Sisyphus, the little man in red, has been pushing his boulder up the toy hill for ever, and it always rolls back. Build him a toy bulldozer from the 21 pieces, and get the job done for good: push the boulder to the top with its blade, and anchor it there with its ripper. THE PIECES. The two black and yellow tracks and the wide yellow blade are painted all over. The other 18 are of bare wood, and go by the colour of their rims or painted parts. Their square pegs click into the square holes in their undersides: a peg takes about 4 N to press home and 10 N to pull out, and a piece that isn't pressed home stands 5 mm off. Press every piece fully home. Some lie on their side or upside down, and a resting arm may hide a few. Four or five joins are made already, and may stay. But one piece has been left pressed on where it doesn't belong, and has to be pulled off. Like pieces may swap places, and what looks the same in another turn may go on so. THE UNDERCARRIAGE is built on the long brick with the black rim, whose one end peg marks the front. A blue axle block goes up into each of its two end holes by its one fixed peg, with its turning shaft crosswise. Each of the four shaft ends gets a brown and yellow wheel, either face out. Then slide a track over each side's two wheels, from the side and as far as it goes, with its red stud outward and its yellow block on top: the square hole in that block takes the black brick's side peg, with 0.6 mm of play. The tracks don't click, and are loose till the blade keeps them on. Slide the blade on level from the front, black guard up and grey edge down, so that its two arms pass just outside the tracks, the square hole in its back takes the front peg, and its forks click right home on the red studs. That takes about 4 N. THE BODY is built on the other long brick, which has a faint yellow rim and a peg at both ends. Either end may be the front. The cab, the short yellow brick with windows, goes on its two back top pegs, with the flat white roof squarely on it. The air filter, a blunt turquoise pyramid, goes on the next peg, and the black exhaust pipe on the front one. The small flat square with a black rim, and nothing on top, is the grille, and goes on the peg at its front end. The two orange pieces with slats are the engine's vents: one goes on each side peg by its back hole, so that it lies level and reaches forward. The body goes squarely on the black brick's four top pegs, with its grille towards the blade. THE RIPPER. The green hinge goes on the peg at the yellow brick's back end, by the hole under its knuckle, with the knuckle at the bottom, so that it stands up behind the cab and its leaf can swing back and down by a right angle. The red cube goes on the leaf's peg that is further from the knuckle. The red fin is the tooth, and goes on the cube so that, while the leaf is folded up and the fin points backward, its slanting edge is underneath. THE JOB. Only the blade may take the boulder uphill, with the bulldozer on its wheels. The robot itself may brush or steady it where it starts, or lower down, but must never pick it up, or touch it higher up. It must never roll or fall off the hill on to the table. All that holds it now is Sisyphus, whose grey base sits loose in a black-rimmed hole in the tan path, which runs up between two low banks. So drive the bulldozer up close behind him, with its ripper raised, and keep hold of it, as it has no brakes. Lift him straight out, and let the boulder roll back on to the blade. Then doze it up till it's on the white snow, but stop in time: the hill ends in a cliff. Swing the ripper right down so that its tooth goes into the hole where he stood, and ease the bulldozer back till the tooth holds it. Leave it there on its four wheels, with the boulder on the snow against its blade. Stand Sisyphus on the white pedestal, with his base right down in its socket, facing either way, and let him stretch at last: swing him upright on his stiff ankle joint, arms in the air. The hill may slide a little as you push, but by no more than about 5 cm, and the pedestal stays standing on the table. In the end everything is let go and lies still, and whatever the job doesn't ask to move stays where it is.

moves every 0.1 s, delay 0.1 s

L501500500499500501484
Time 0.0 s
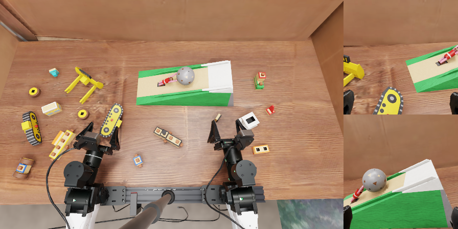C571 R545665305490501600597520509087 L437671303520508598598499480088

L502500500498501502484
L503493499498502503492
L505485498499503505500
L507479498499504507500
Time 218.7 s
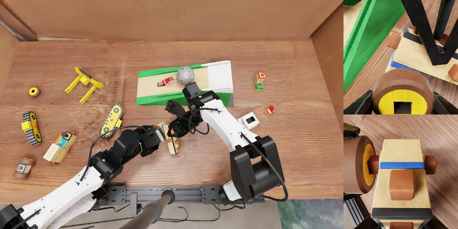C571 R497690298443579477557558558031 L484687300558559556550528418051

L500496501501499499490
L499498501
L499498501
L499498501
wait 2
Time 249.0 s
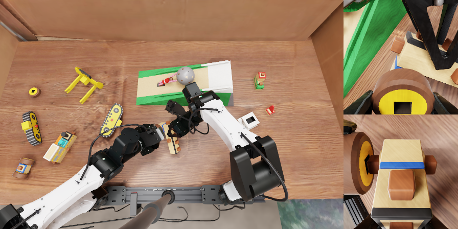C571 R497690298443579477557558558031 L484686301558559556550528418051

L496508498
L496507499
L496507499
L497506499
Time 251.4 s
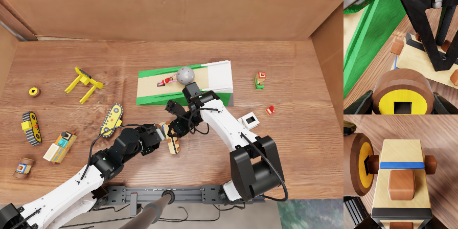C571 R497690298444579477557558558031 L484686301558559556550528418051

L496501497
L495504496501499500490
L494507495
L494507496501499501490
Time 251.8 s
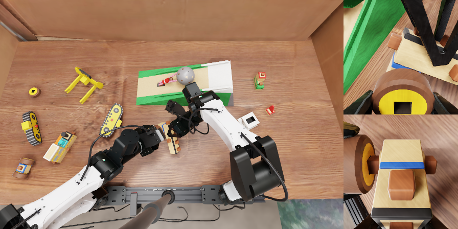C571 R497690298443579477557558558031 L483688300558559556550528418051

L496504497
L497502499
hold
L501495501
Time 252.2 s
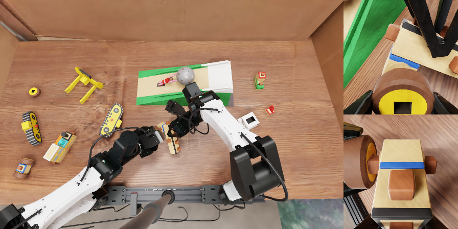C571 R497690298443579477557558558031 L483689299557559556550529419051

L504491503501500499490
L504490503
L504490503
L504491503
L504490503
L504490503
L504491503
L504491503
L504491503
L504491503
L504491503
L504491503
L503491503
L503493502
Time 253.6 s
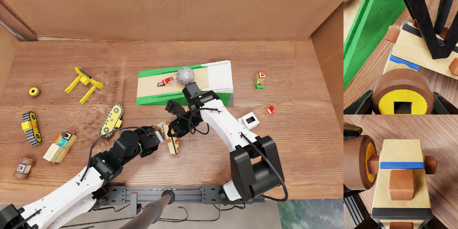C571 R497690298443579477557558558031 L483688300557559557550529419051

L502496501
L501498500
L501498500
L501498500
L501498500
L501498500
L501498500
L501498501
L500498501
hold
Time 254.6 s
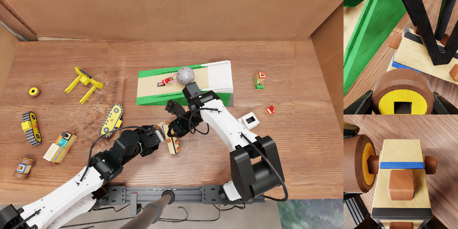C571 R497690298443579477557558558031 L483687300558558557550530419051

hold
hold
hold
L500499500
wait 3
L499500500
L499502499
L498504498
L497503500
L496503501
L499499502
L501496504
L504496501
L505499498
L500508495
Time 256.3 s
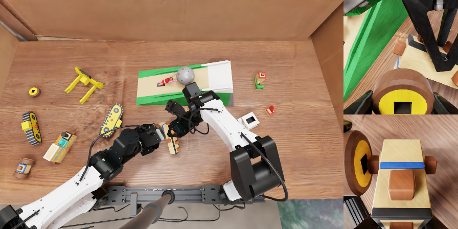C571 R497690298443579477557558558031 L484685301558557558551530419051

L497513493
L493514496
L490516497498500502490
L492513498497500503490
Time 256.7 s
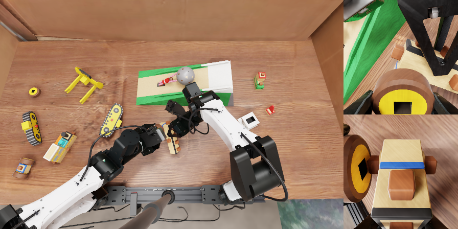C571 R497690298443579477557558558031 L485685301559556558551530419051

L494508500498500503490
L498506498498501502490
L501502499
L501504498
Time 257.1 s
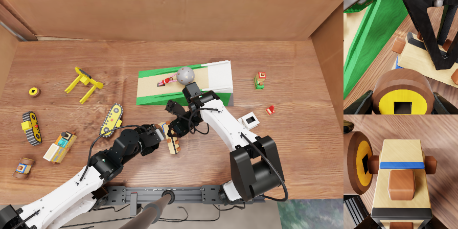C571 R497690298443579477557558558031 L484686301558558558551529419051

L501506496
L499508497
L497509497
L497509498
L496509498
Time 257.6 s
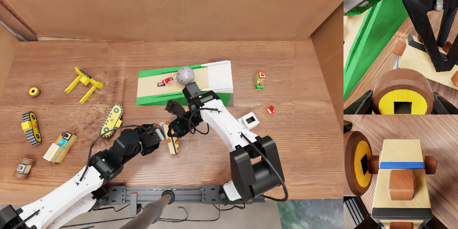C571 R497690298443579477557558558031 L484685301558557558551529419051

L498508498
L499507498
L499507497
L499508497
L499508497
L498508498
L498508498
L498508498
L498508497
L498508497
L498508497
L498508497
L498508497
L499508497
L498508497
L498508497
L498508497
L498507497
L498508497
L498503498
L498498499500500500490
L498500497496497497490
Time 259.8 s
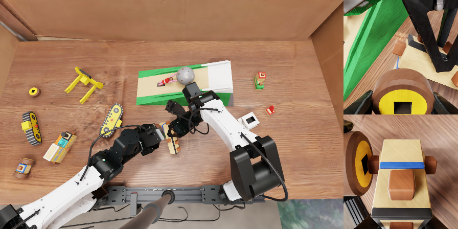C571 R497690298443579477557558558031 L484686301558558558551529419051

L497501496492494493490
L497502496491493492490
L498501497493495493490
L498502498495497495490
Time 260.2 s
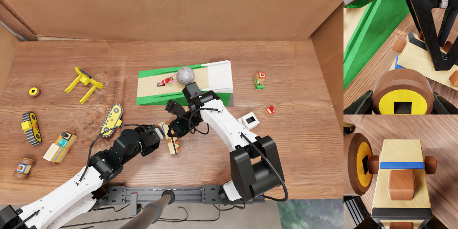C571 R497690298443579477557558558031 L484686300558558557555523420051

L498503498497498497490
L498503499498499498490
L498503499
L498503499
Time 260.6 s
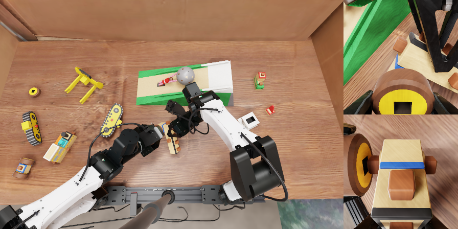C571 R497690298443579477557558558031 L484686300559558556557520420051

L498503499
L498504499
L498504499
L498504498
